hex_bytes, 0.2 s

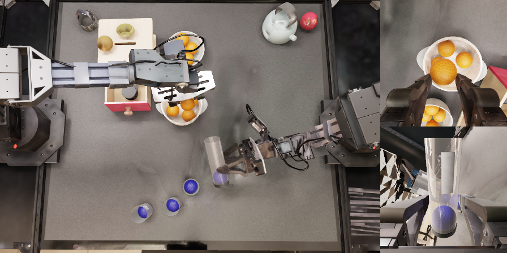R 80 855 51, -97 9 -24, -4 87 49, 42. L -8 835 228, 5 100 7, -97 6 -24, 36. Camera 943, 0 98 18, 100 0 0

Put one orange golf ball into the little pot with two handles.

7EF8007FD8178006F9FFF7A585189679F76E7FAFFF
